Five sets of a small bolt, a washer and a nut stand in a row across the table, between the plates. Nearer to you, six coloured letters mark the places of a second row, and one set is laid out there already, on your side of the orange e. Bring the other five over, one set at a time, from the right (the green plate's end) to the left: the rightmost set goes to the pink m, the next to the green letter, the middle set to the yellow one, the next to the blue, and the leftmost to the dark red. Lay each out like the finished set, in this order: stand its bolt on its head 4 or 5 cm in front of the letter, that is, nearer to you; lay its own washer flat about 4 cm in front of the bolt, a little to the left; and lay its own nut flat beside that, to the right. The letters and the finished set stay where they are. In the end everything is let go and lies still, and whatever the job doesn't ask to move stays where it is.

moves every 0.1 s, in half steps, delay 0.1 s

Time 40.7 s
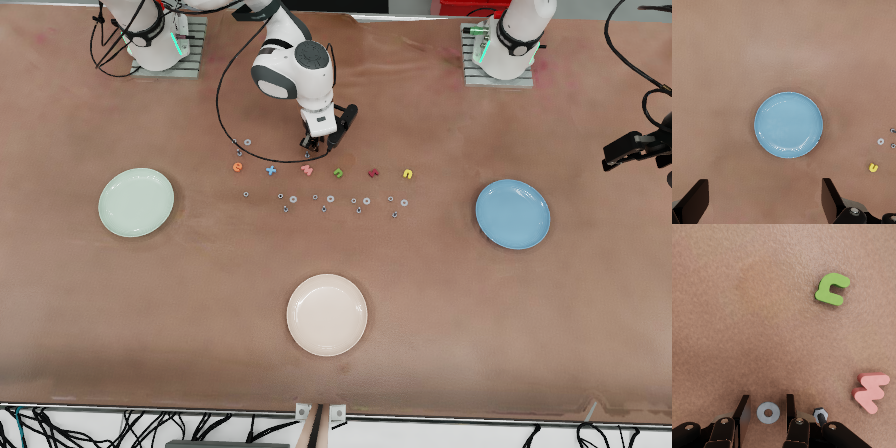C572 R491757392501600499450500413033e411611428 L628656325503600507400503496089e630589438

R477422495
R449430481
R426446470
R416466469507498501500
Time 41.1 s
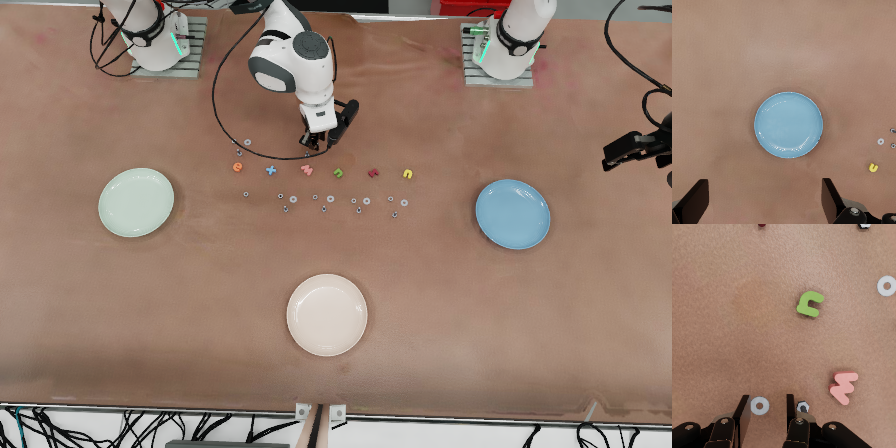C572 R490749388502600497449498414033e407608430 L628656325503600507400503496089e630589438

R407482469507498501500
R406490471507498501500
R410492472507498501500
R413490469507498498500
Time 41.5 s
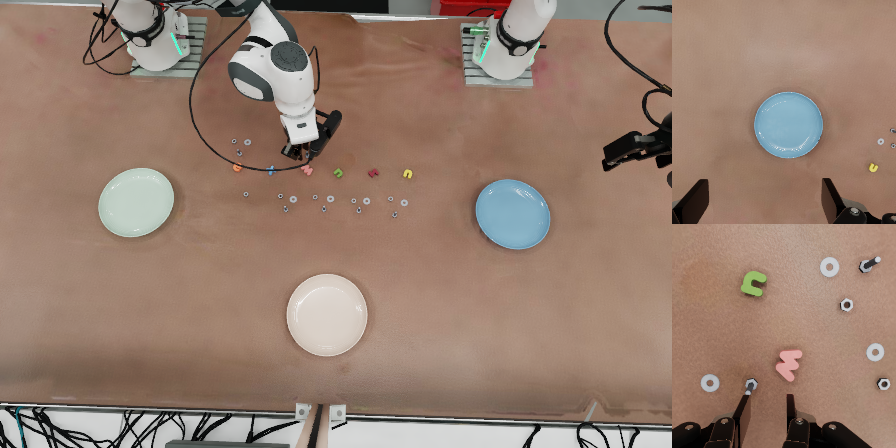C572 R477747378500600497449497414033e401605429 L628656325503600507400503496089e630589438

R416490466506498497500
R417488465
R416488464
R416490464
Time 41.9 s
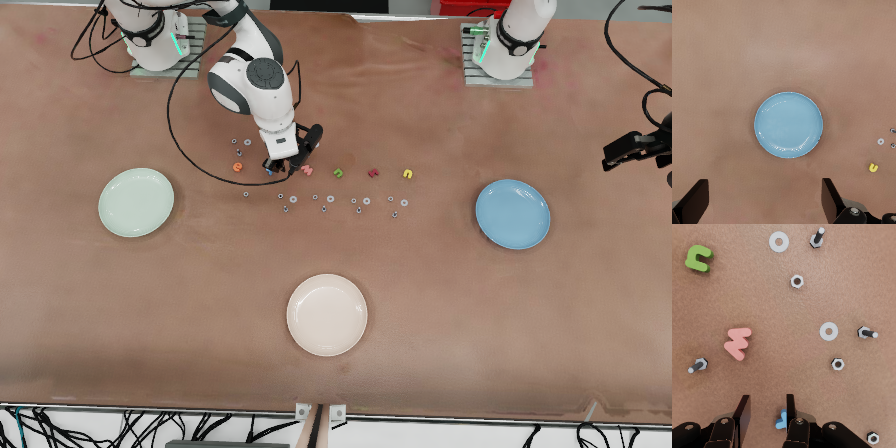C572 R467747370500600498449498414033e397604427 L628656325503600507400503496089e630589438

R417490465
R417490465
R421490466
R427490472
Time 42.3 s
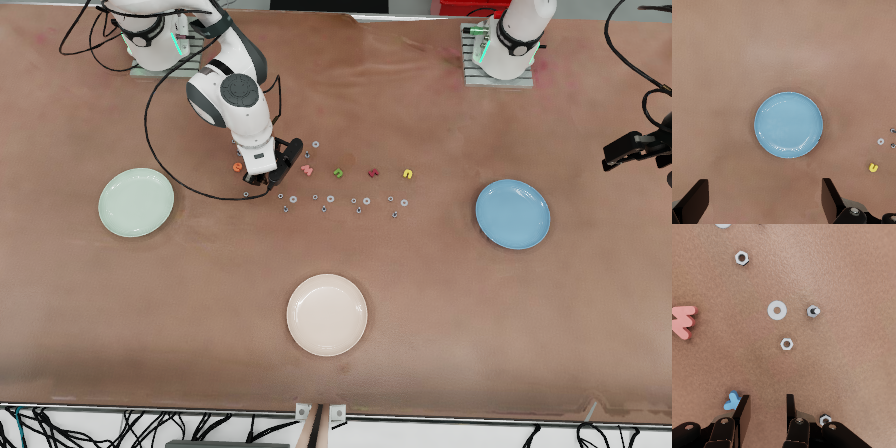C572 R454747360500600498449498414033e392603425 L628656325503600507400503496089e630589438

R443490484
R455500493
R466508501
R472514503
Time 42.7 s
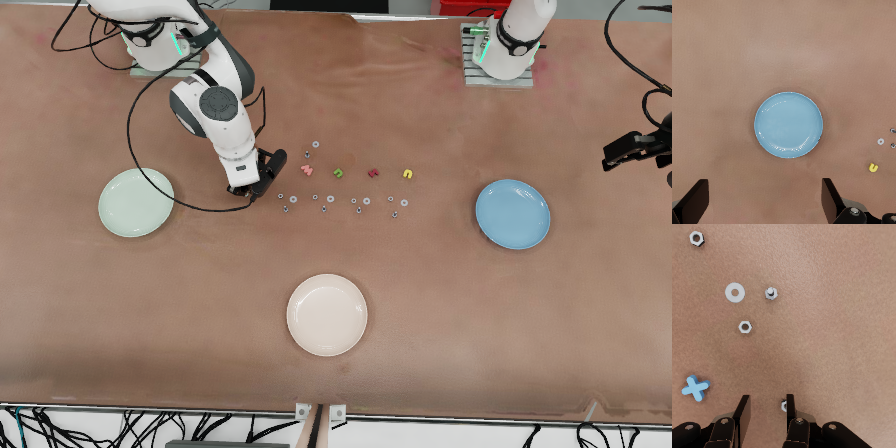C572 R448747355499600498449498414033e390603424 L628656325503600507400503496089e630589438

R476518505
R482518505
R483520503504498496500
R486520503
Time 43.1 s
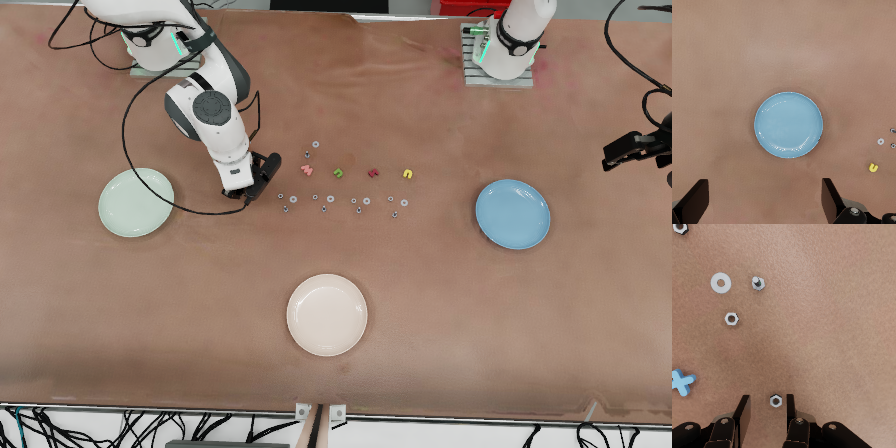C572 R444749354499600498449498414033e389604423 L628656325503600507400503496089e630589438

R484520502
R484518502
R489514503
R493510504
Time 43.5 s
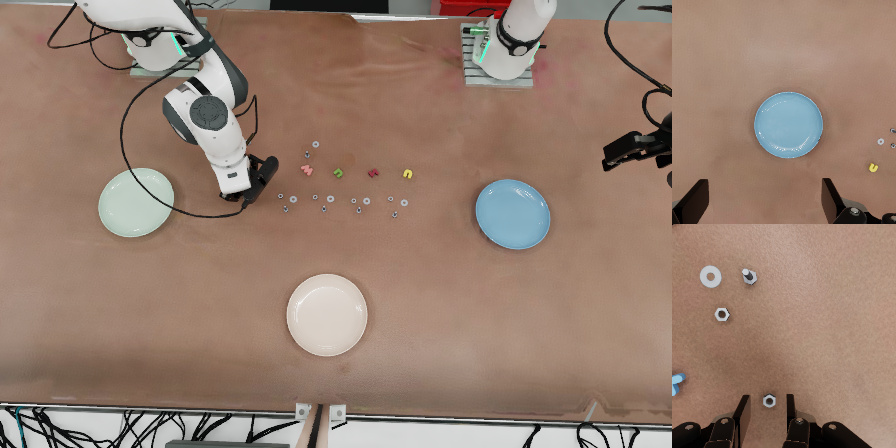C572 R443751353500600498449498414033e389605422 L628656325503600507400503496089e630589438

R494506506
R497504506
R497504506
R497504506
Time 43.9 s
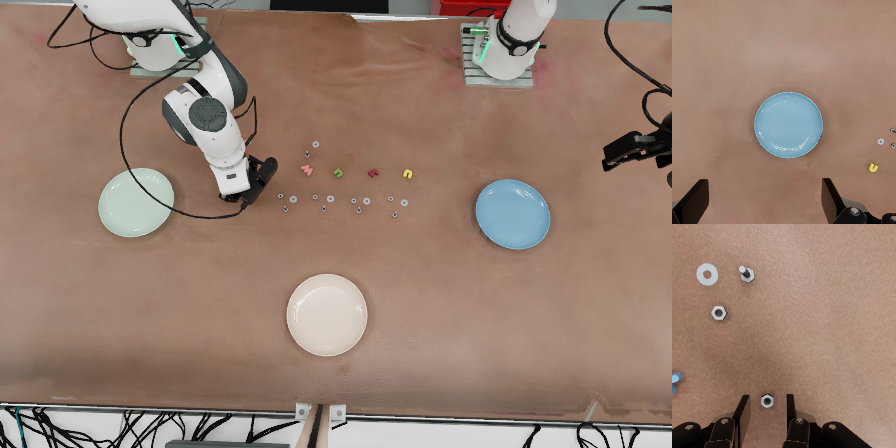C572 R442751353500600498449498414033e389605421 L628656325503600507400503496089e630589438

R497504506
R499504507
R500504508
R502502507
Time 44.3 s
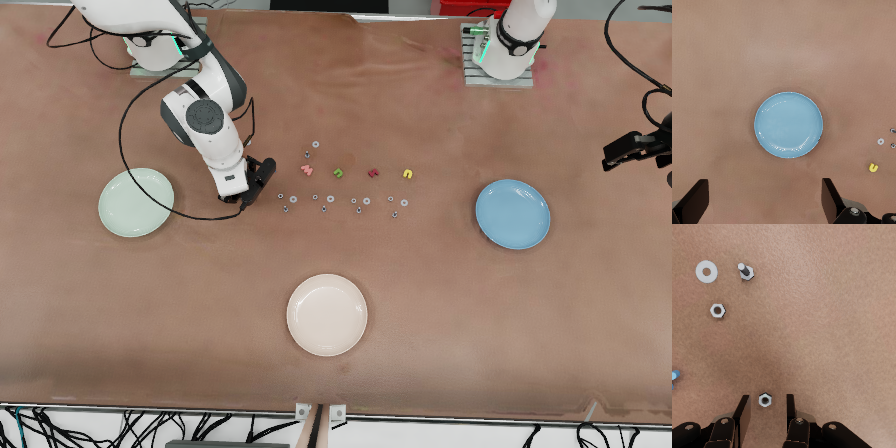C572 R442752353501600499450500413033e389605421 L628656325503600507400503496089e630589438

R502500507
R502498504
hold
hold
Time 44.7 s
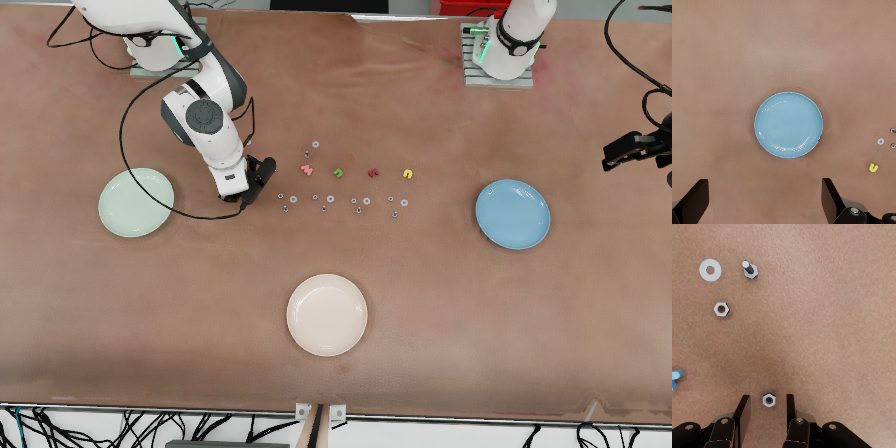C572 R442752354501600500450500413033e388605421 L628656325503600507400503496089e630589438

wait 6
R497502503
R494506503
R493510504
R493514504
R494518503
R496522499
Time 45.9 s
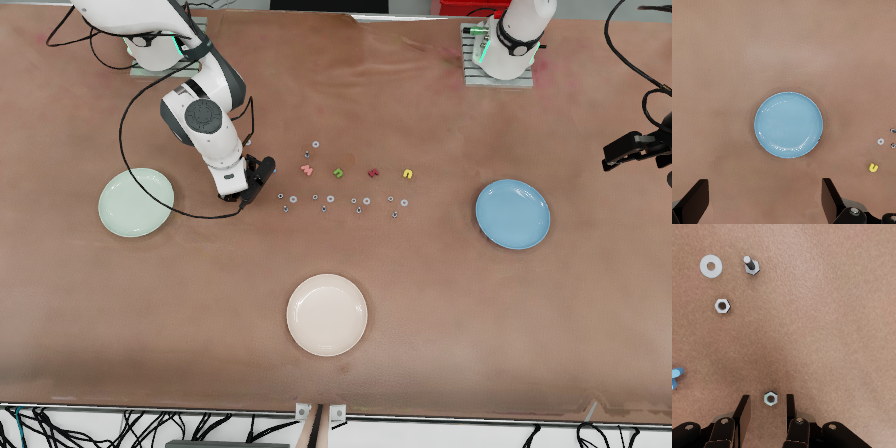C572 R441753355502600500450501413033e388605421 L628656325503600507400503496089e630589438

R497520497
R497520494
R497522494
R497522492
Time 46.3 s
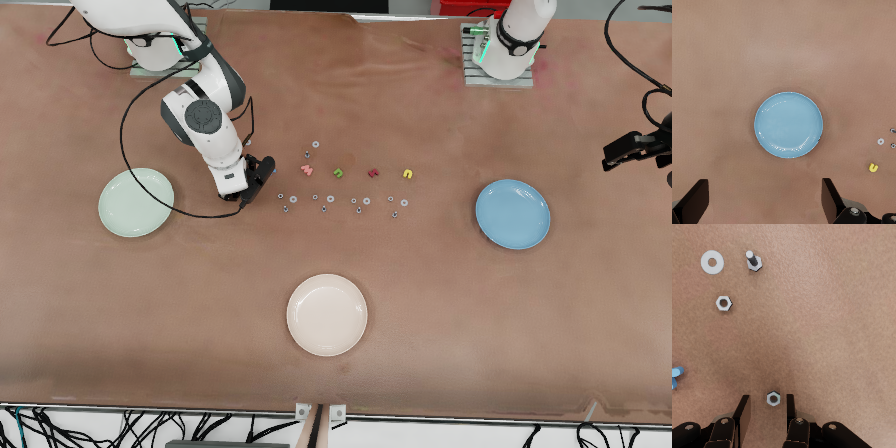C572 R441754355502600500450501413033e388606420 L628656325503600507400503496089e630589438

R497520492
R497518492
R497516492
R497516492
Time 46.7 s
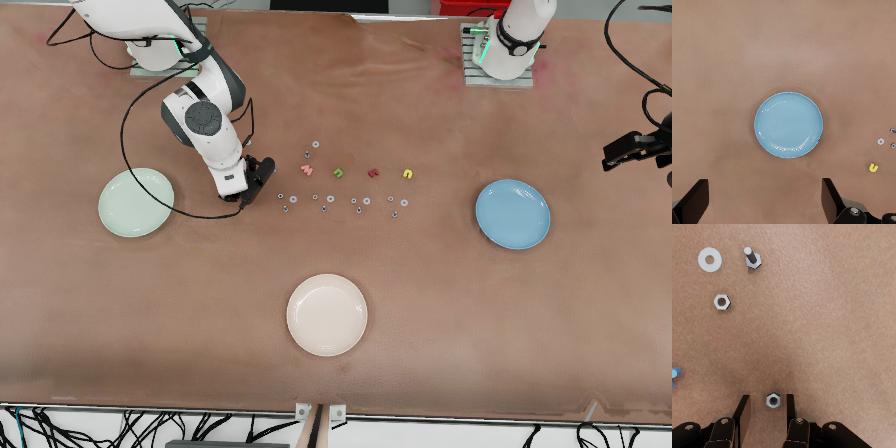C572 R441755356502600500450501414033e389606420 L628656325503600507400503496089e630589438

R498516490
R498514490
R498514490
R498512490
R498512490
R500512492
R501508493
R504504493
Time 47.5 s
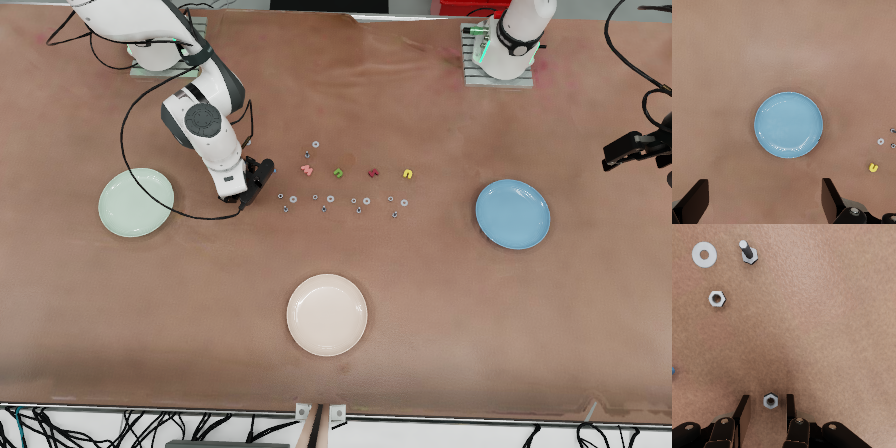C572 R441757355502600500450501413033e389607419 L628656325503600507400503496089e630589438

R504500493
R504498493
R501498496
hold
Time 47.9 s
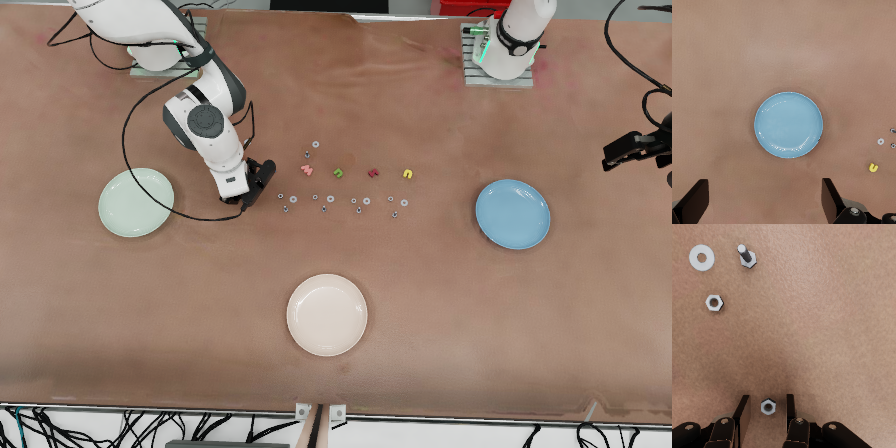C572 R441757354502600499451500413033e389608418 L628656325503600507400503496089e630589438

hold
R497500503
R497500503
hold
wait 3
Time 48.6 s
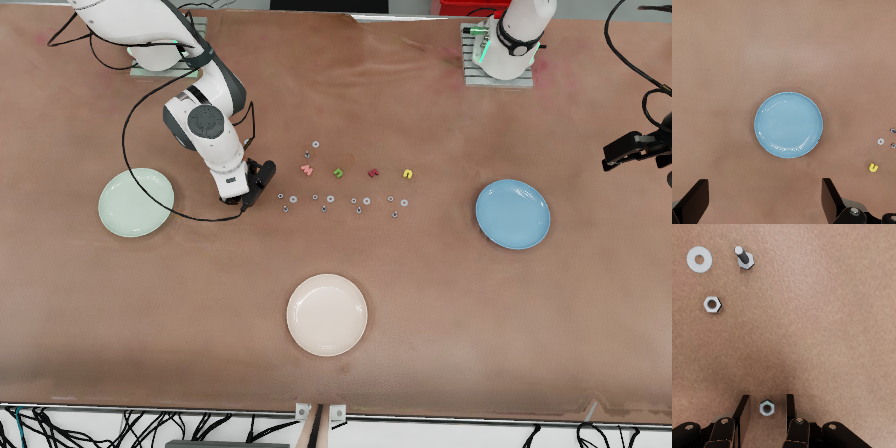C572 R441758354501600499450500413033e389608418 L628656325503600507400503496089e630589438

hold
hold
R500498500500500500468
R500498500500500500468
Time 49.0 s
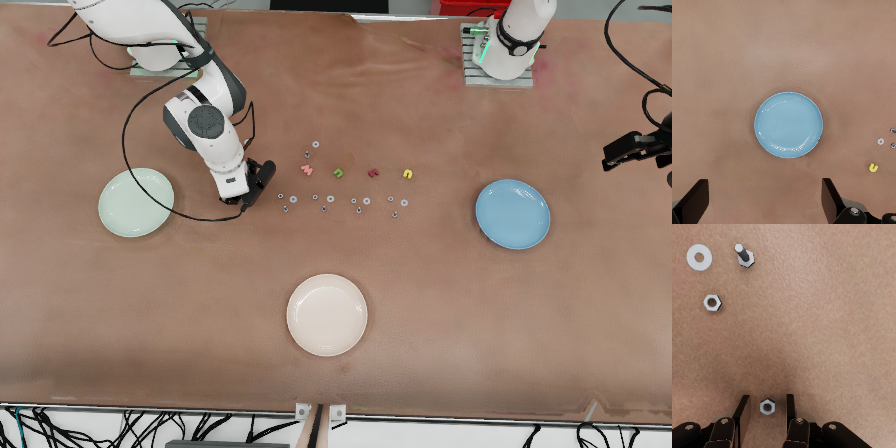C572 R441758354501600500450500413032e389608418 L628656325503600507400503496089e630589438

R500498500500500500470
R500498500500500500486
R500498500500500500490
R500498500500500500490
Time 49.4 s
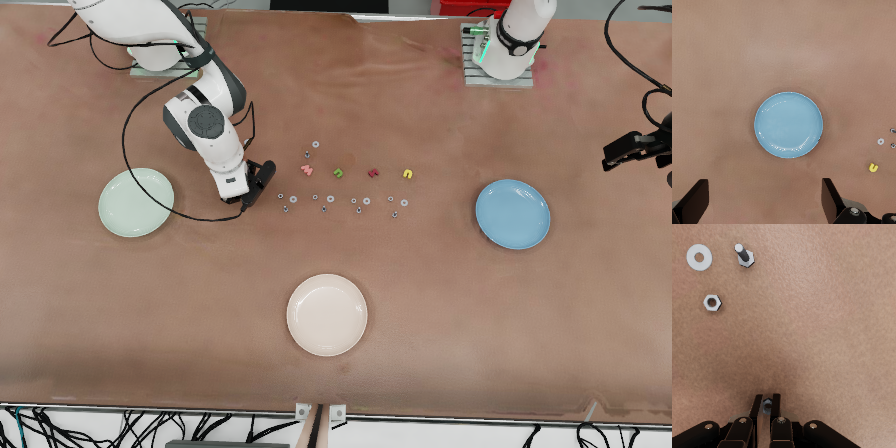C572 R441757354501600500450500413011e389607419 L628656325503600507400503496089e630589438

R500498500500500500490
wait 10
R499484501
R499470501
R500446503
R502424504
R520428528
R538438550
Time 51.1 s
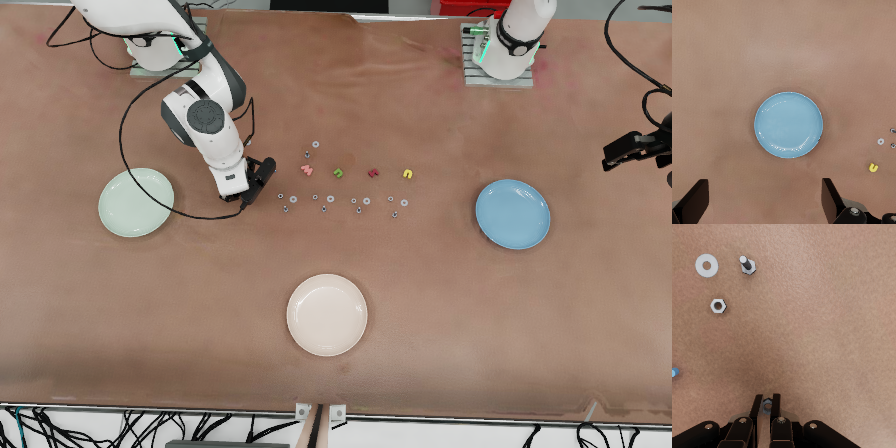C572 R442750353500600499451499413011e389604422 L628656325503600507400503496089e630589438

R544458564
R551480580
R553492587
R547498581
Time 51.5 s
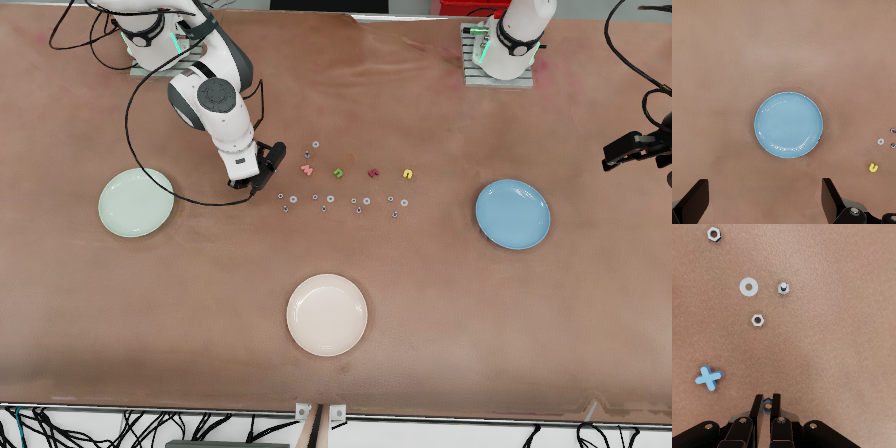C572 R450745361500600499451499413011e389601427 L628656325503600507400503496089e630589438

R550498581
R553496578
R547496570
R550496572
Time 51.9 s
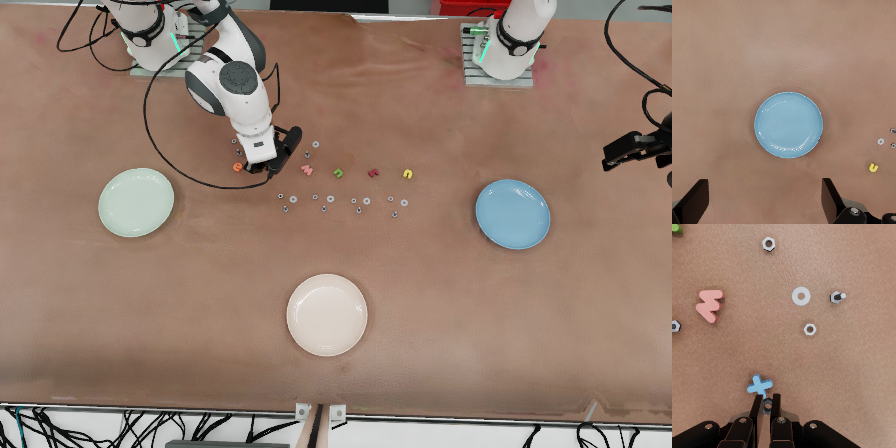C572 R459745372500600500451500413011e393601430 L628656325503600507400503496089e630589438

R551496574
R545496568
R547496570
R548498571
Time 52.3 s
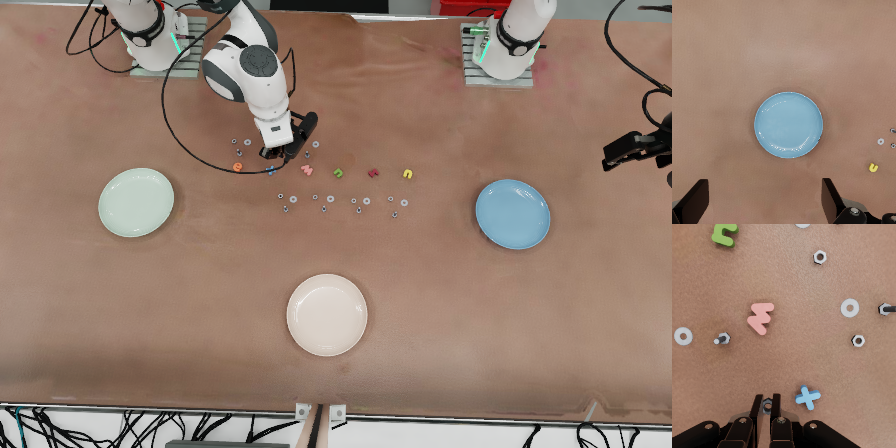C572 R467745380500600500450500413011e395600432 L628656325503600507400503496089e630589438

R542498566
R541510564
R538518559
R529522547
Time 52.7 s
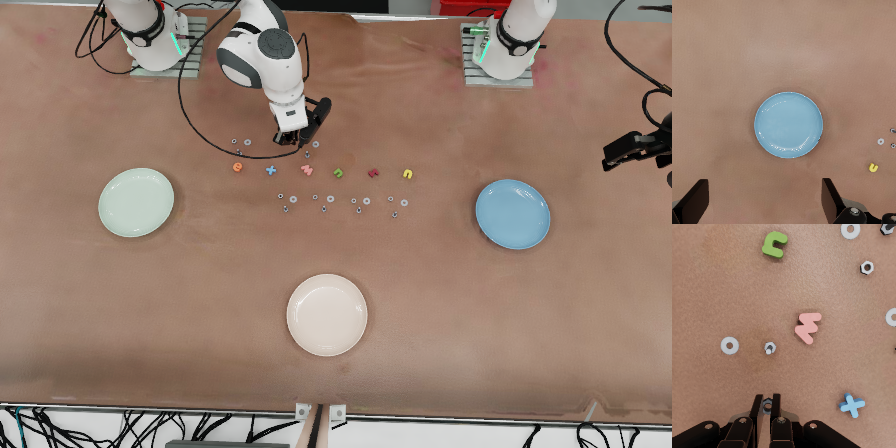C572 R476745391500600500450500413011e399601434 L628656325503600507400503496089e630589438

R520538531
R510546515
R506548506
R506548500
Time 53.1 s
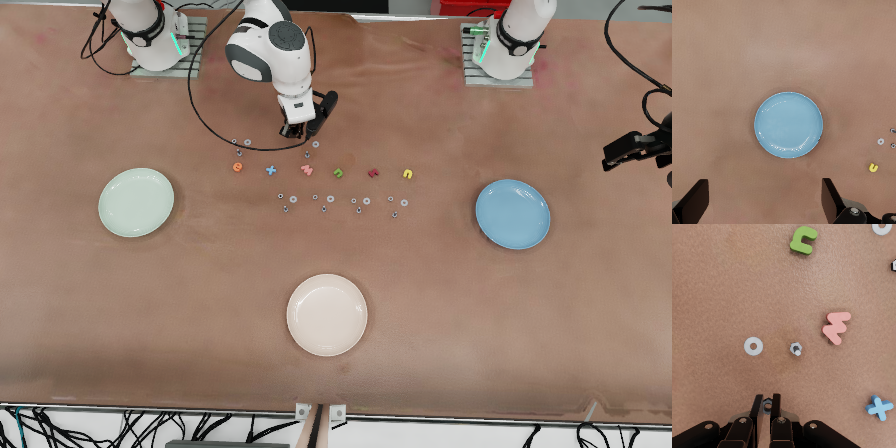C572 R477748395499600500450499413011e401602434 L628656325503600507400503496089e630589438

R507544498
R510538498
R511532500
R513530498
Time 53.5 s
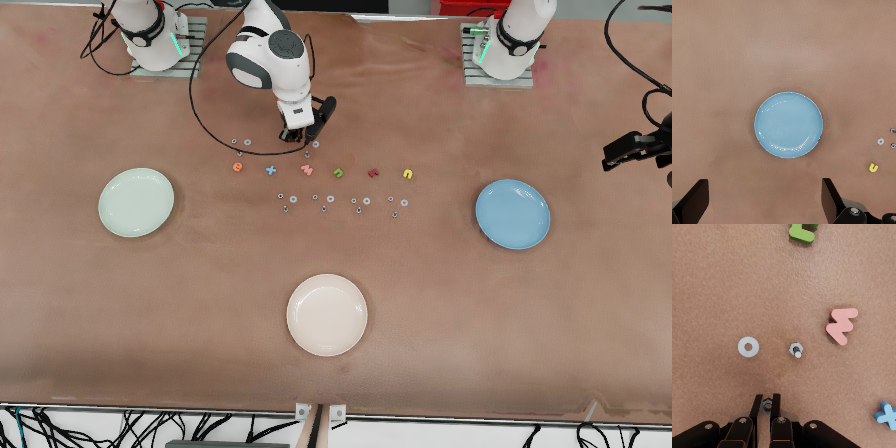C572 R477753395499600500450500413011e402604432 L628656325503600507400503496089e630589438

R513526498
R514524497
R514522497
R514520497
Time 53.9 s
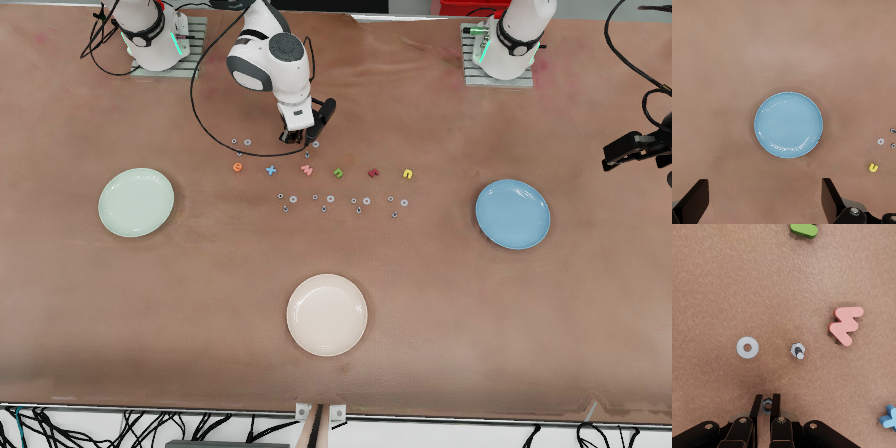C572 R477754395499600500450500413011e403605431 L628656325503600507400503496089e630589438

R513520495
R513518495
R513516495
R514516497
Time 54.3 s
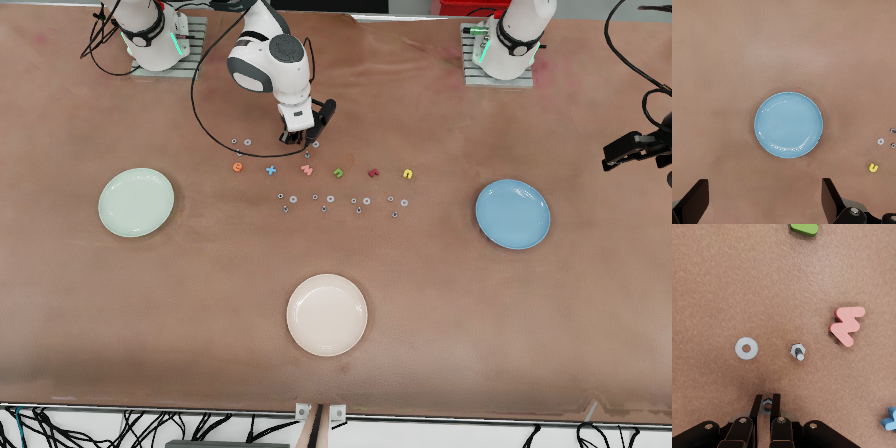C572 R476755395499600500450500413011e404605431 L628656325503600507400503496089e630589438

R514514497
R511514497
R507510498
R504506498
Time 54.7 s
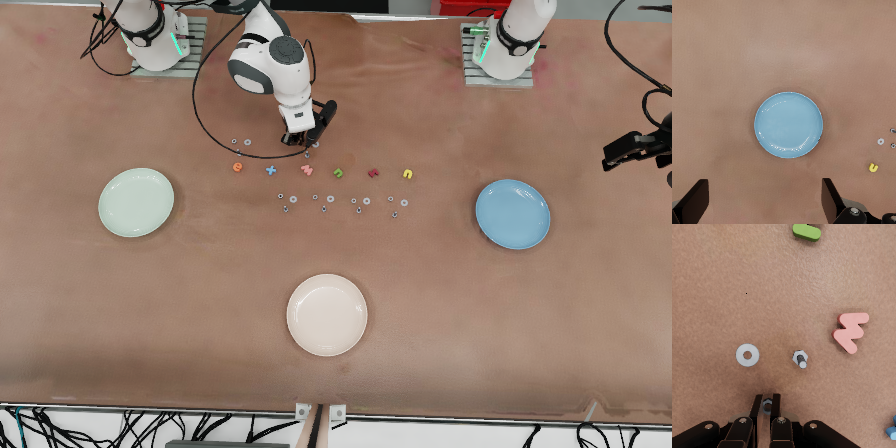C572 R478757395501600500450500413011e405606430 L628656325503600507400503496089e630589438

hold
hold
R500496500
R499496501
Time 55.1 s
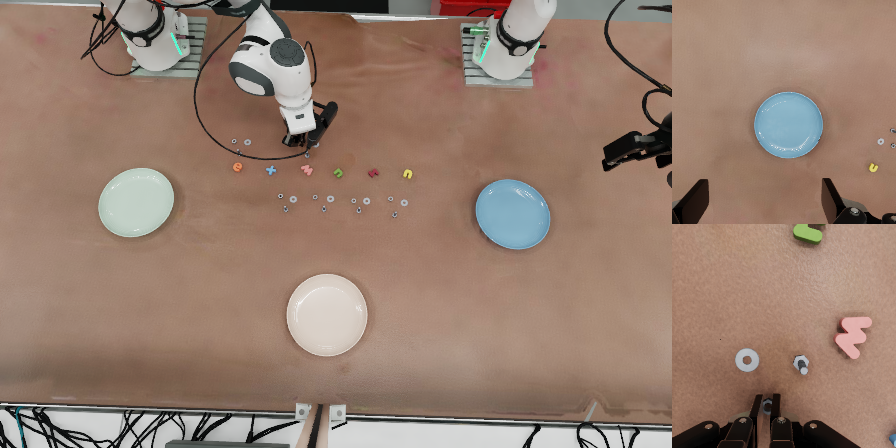C572 R479757394501600499450500413011e405607429 L628656325503600507400503496089e630589438

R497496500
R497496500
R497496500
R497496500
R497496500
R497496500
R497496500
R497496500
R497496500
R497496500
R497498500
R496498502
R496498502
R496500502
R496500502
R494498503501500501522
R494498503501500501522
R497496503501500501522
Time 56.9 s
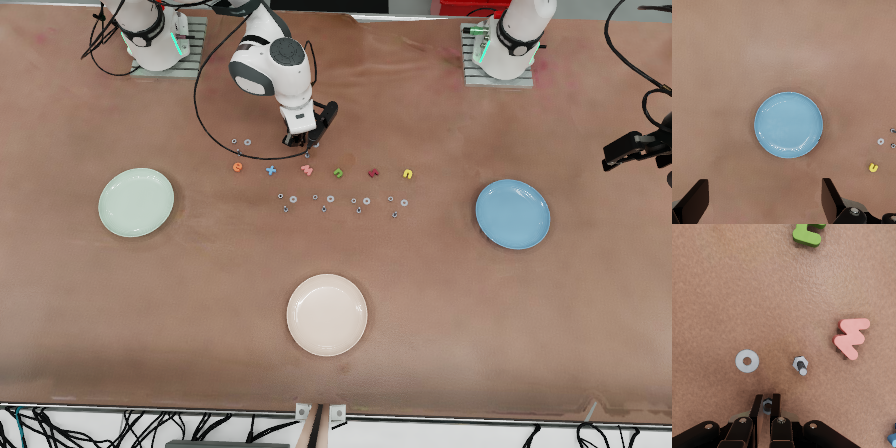C572 R479757394501600499450500413022e405606430 L628656325503600507400503496089e630589438

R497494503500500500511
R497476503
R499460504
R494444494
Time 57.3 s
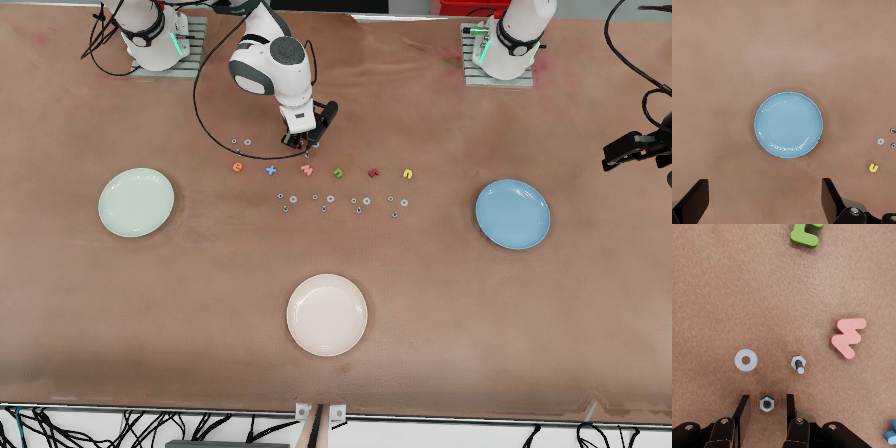C572 R479755394501600499450499413033e404605431 L628656325503600507400503496089e630589438

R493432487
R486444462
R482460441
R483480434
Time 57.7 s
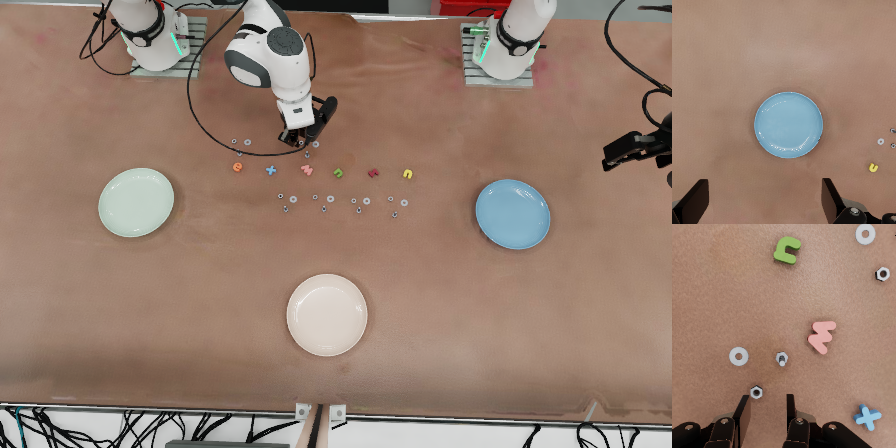C572 R477747389500600497450498414033e401602433 L628656325503600507400503496089e630589438

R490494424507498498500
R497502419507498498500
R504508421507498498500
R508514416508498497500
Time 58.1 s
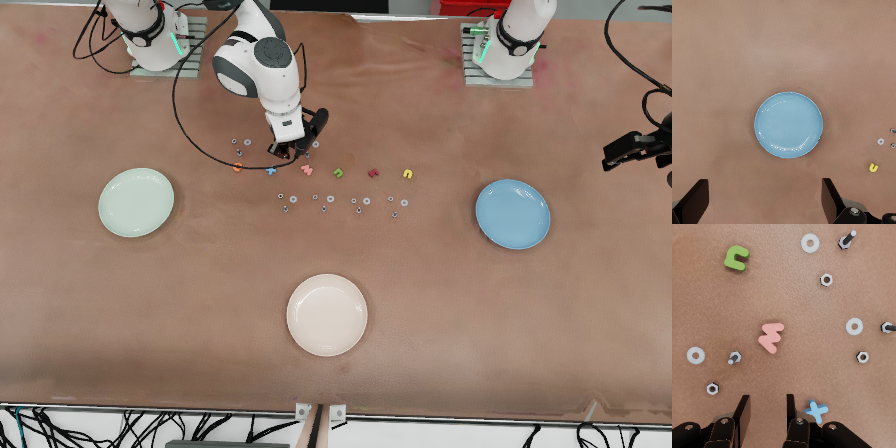C572 R471743376499600496450496414033e397602431 L628656325503600507400503496089e630589438

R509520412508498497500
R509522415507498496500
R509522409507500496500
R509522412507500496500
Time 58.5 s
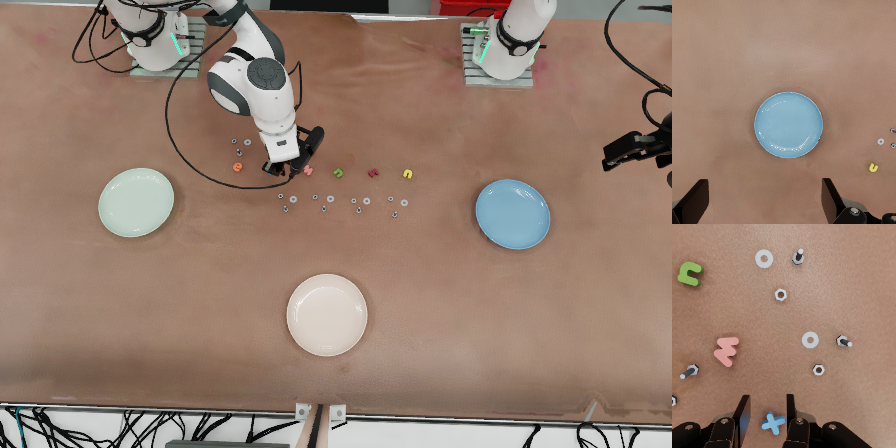C572 R469743365499600496450496414033e397604426 L628656325503600507400503496089e630589438

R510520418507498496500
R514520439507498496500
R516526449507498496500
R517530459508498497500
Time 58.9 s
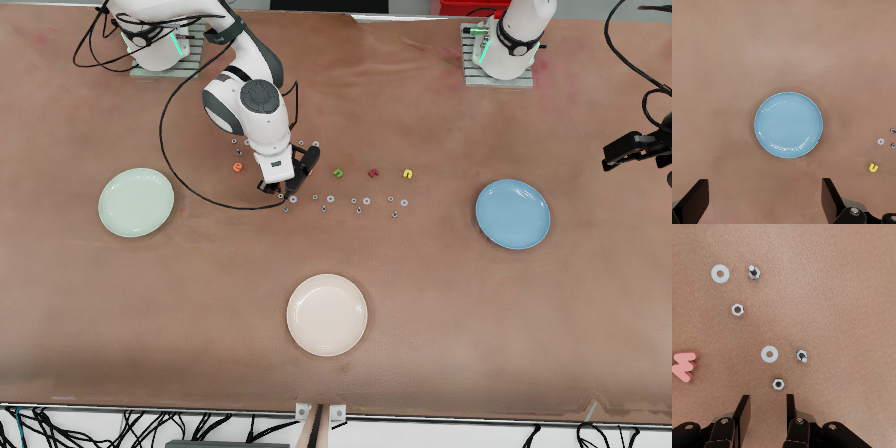C572 R467743354499600496449496414033e396608422 L628656325503600507400503496089e630589438

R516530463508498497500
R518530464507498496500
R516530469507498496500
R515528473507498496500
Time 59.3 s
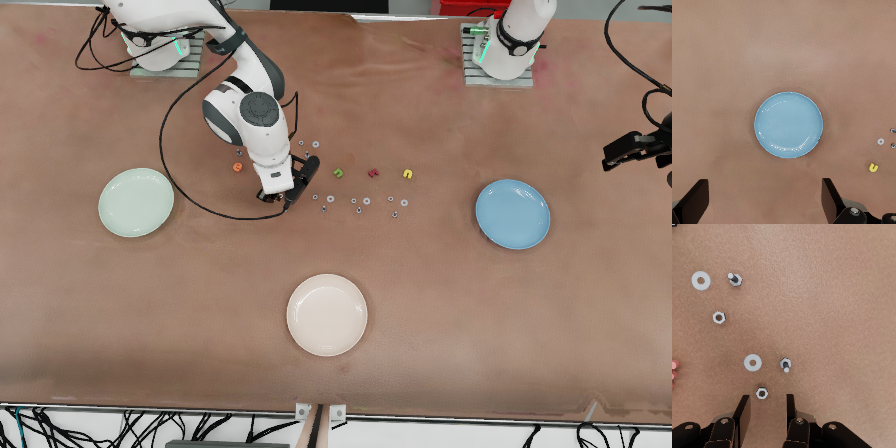C572 R466744349499600497449497414033e397610419 L628656325503600507400503496089e630589438

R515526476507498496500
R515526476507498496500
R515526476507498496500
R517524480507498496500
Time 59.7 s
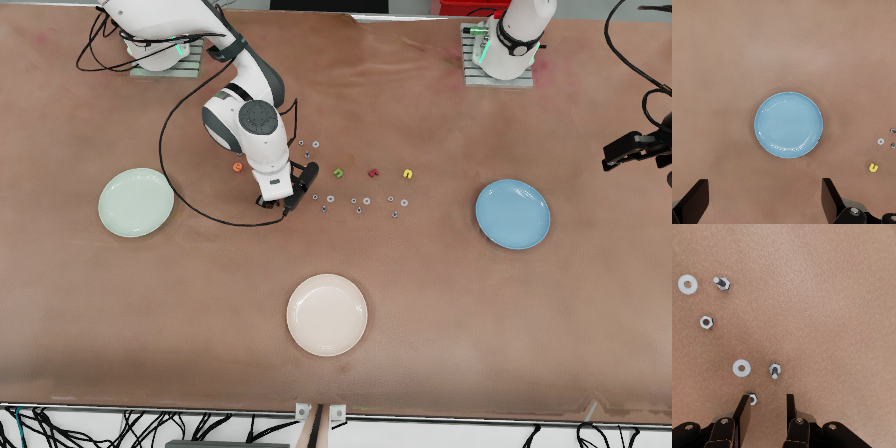C572 R466745346499600497449497414033e397612417 L628656325503600507400503496089e630589438

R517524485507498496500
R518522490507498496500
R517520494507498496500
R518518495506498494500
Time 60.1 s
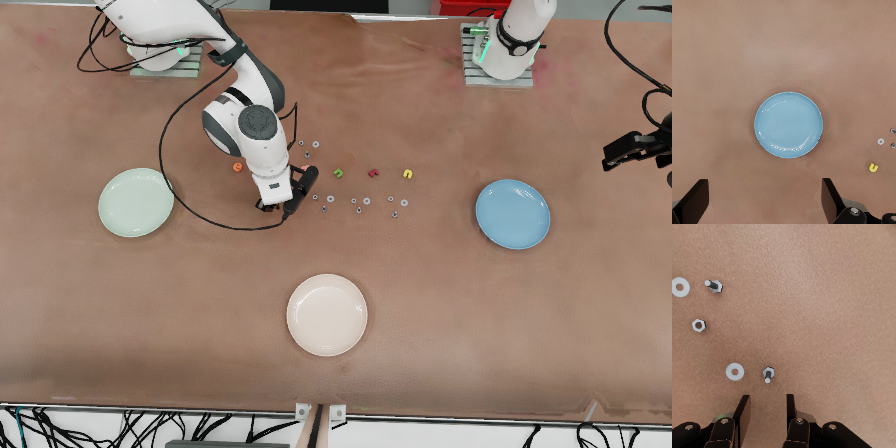C572 R466746344499600498449497414033e397613416 L628656325503600507400503496089e630589438

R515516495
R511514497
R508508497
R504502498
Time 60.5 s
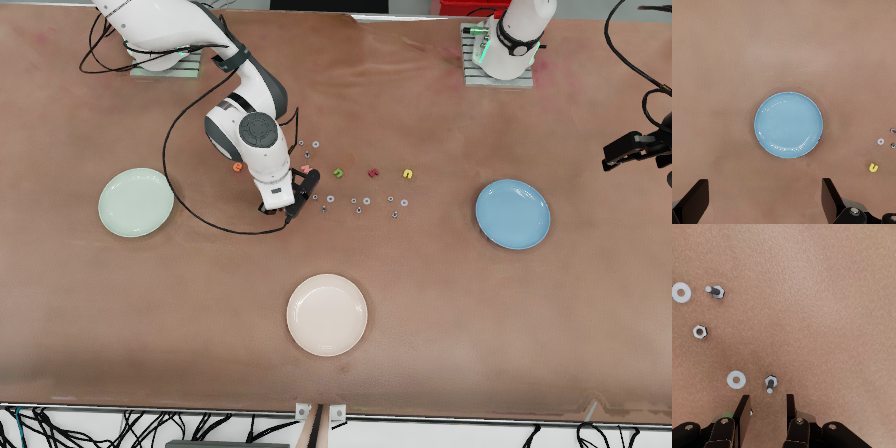C572 R468749344501600500450500413033e398615414 L628656325503600507400503496089e630589438

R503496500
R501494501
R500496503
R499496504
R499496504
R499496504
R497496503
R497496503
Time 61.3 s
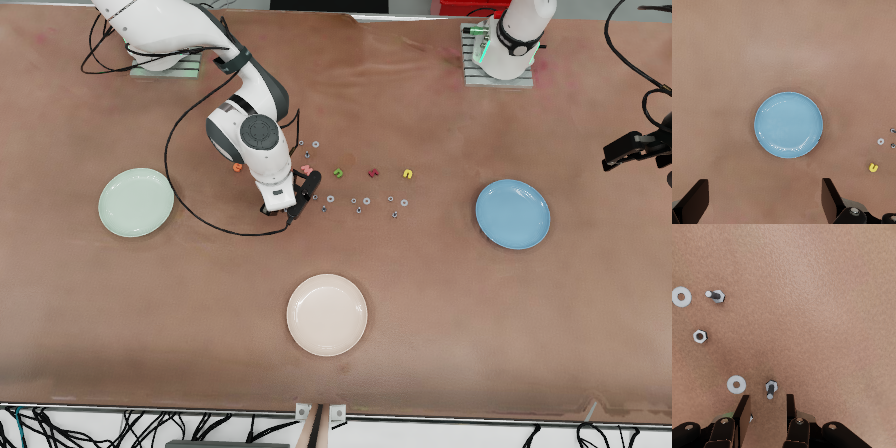C572 R468749343501600500450501413033e398616414 L628656325503600507400503496089e630589438

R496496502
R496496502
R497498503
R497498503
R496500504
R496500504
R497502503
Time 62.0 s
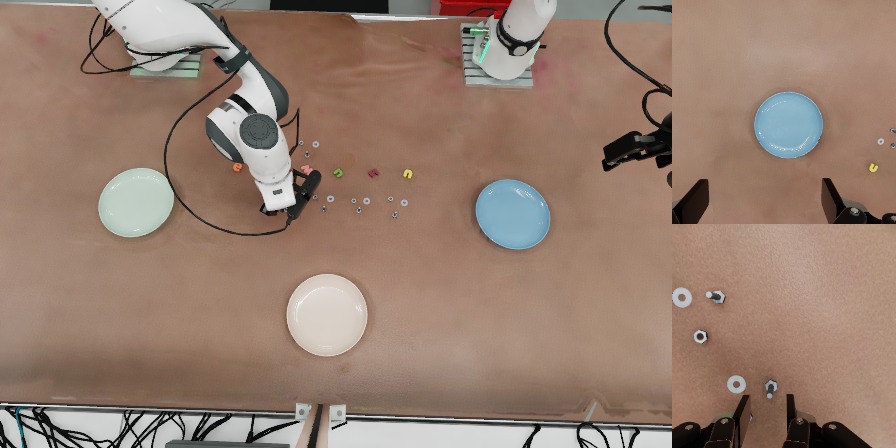C572 R468748343501600500450500413033e398616414 L628656325503600507400503496089e630589438

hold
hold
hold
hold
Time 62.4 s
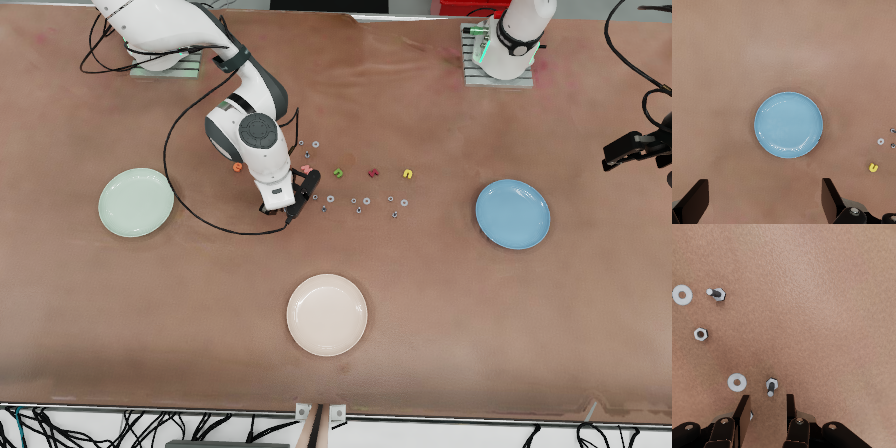C572 R468749344501600500450500413033e398615414 L628656325503600507400503496089e630589438

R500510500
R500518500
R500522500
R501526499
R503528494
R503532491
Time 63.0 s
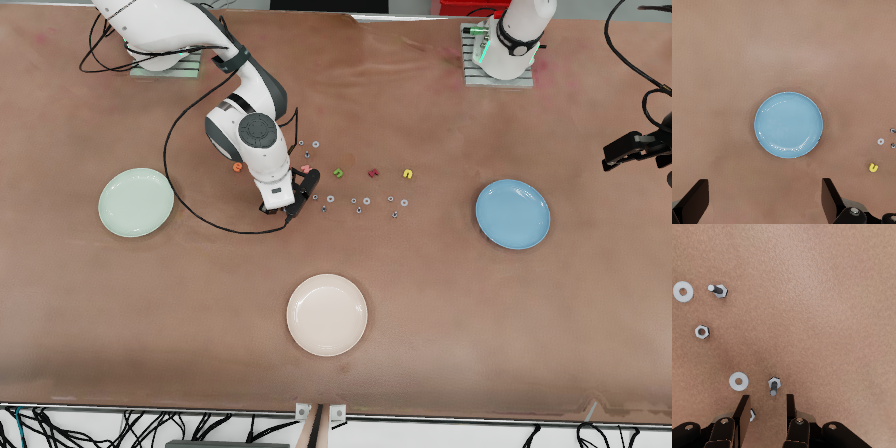C572 R468750345502600500450501413033e398616414 L628656325503600507400503496089e630589438

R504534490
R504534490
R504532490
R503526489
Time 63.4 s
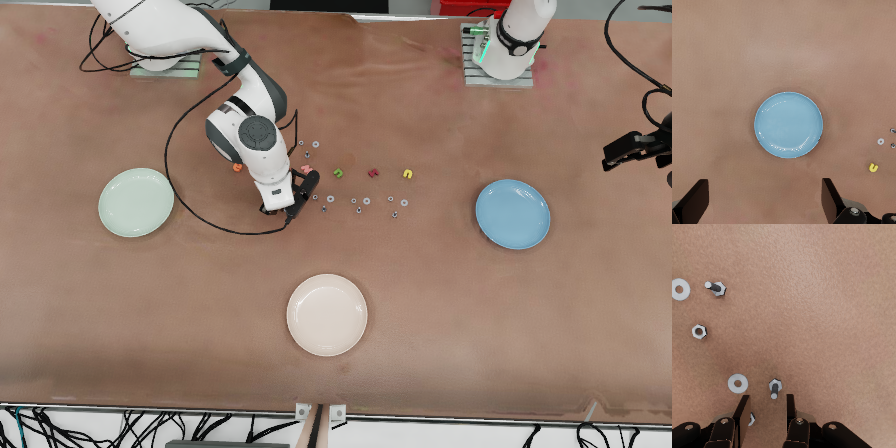C572 R468752345502600500450501413033e398616413 L628656325503600507400503496089e630589438

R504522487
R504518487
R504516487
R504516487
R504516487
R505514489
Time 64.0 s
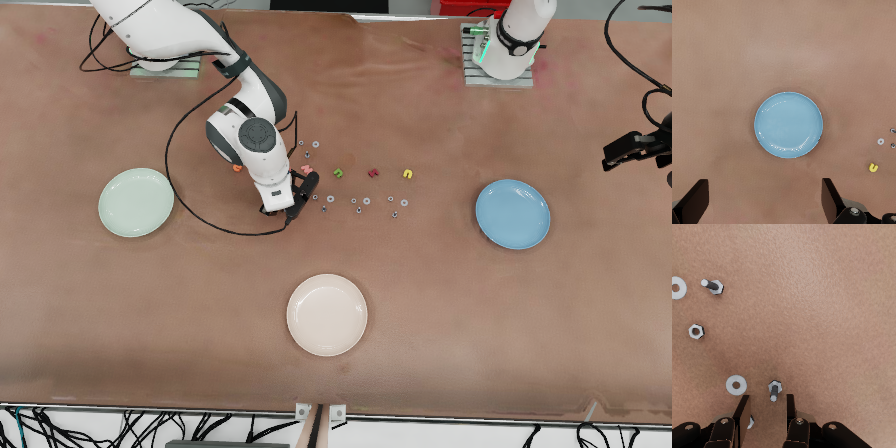C572 R467754345502600501450502413033e399617413 L628656325503600507400503496089e630589438

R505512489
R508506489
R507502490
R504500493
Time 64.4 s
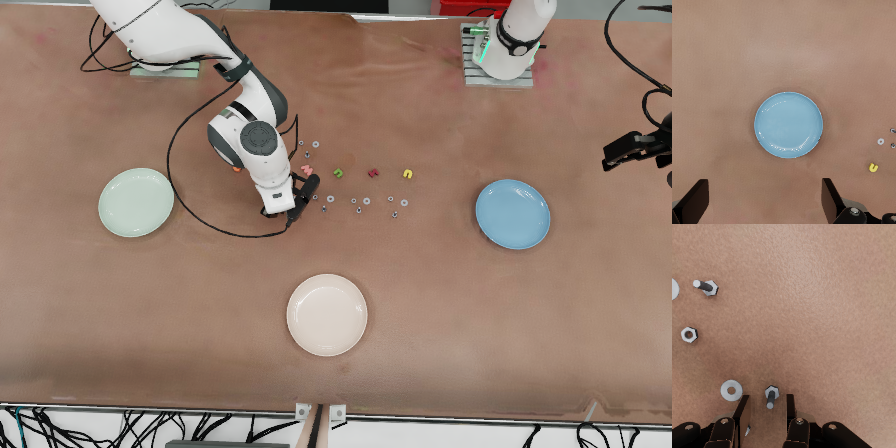C572 R468756344502600500450501413033e399619412 L628656325503600507400503496089e630589438

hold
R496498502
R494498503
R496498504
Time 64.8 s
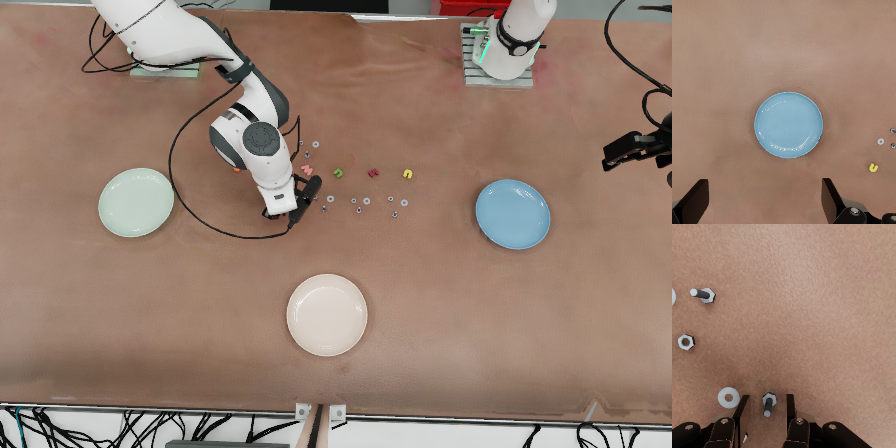C572 R469756343502600499450500413033e400619412 L628656325503600507400503496089e630589438

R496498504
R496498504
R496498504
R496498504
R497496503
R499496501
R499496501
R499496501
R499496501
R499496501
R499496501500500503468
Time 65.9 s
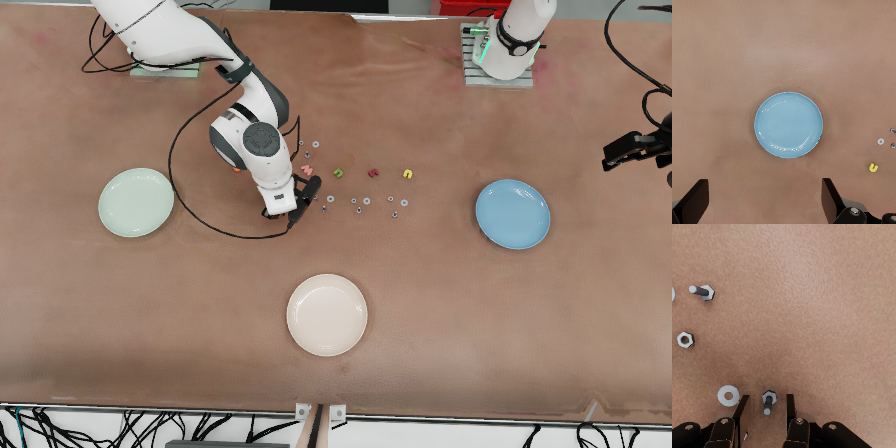C572 R468756344501600500450500413033e400619412 L628656325503600507400503496089e630589438

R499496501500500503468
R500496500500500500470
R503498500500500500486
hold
